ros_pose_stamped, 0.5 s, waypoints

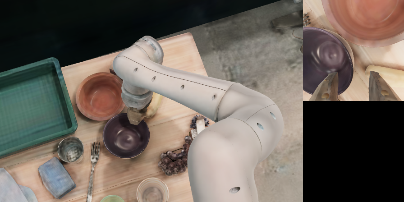R 626 -87 77, -15 11 -98, 78 -59 -19, 51. Camera 226 -7 1248, 34 -11 -93, -31 -95 0
pose: {position: {x: 0.6258, y: -0.0871, z: 0.0772}, orientation: {x: -0.892, y: -0.443, z: 0.040, w: 0.084}}
gripper: {position: 0.0507}

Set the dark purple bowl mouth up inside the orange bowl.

pose: {position: {x: 0.6208, y: -0.0842, z: 0.0611}, orientation: {x: -0.891, y: -0.445, z: 0.042, w: 0.084}}
gripper: {position: 0.0000}
